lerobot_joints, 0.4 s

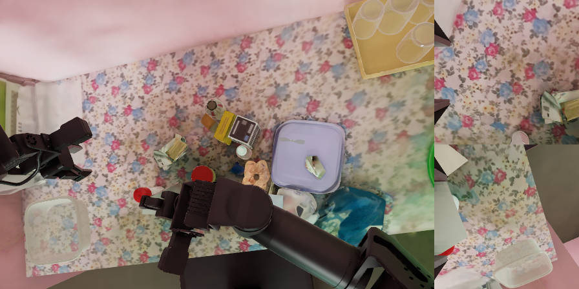R joints -7 -34 51 -113 48 -17 51, 238 54 141, 2 70 -71, 42 64 65, 82. L joints -90 48 -116 -109 62 64 -15, 385 247 156, -1 0 -100, -94 -34 1, 61. Camera 259 -257 870, 15 20 -97, -14 -97 -22
{"right_j1.pos": -7.0, "right_j2.pos": -34.2, "right_j3.pos": 50.9, "right_j4.pos": -112.6, "right_j5.pos": 48.5, "right_j6.pos": -16.8, "right_j7.pos": 51.1, "right_grip.pos": 77, "left_j1.pos": -90.2, "left_j2.pos": 47.9, "left_j3.pos": -116.1, "left_j4.pos": -108.7, "left_j5.pos": 62.4, "left_j6.pos": 64.1, "left_j7.pos": -15.4, "left_grip.pos": 57}

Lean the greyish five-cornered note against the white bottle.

{"right_j1.pos": -3.9, "right_j2.pos": -24.9, "right_j3.pos": 60.6, "right_j4.pos": -113.7, "right_j5.pos": 74.7, "right_j6.pos": -7.2, "right_j7.pos": 57.5, "right_grip.pos": 67, "left_j1.pos": -90.2, "left_j2.pos": 47.9, "left_j3.pos": -116.1, "left_j4.pos": -108.5, "left_j5.pos": 62.2, "left_j6.pos": 64.0, "left_j7.pos": -15.4, "left_grip.pos": 58}
